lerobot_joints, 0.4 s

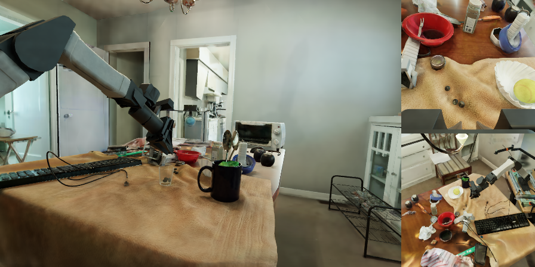R joints 25 133 110 -16 15 -4, 567 213 99, 79 8 -61, 26 -94 22, 21. Camera 177 -388 235, 67 74 -9, 74 -67 5
{"j1.pos": 25.1, "j2.pos": 133.3, "j3.pos": 109.7, "j4.pos": -16.0, "j5.pos": 15.4, "j6.pos": -3.7, "grip.pos": 28}

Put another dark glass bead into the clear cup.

{"j1.pos": 28.3, "j2.pos": 145.3, "j3.pos": 122.1, "j4.pos": -11.7, "j5.pos": 20.2, "j6.pos": -5.4, "grip.pos": 29}
